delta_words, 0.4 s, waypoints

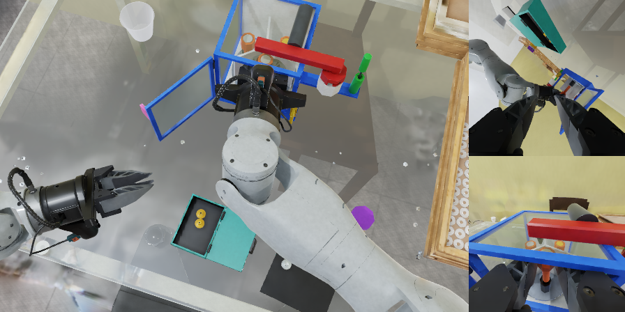R 55 706 427, 14 34 93, 99 0 -15, 26. L -151 726 218, 95 3 30, -26 62 74, 29. Camera 834, 0 94 34, 100 0 0

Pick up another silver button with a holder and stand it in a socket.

R left 1 down 8 near 1 tipaway 0 close 26 L right 0 tipaway 0 open 1
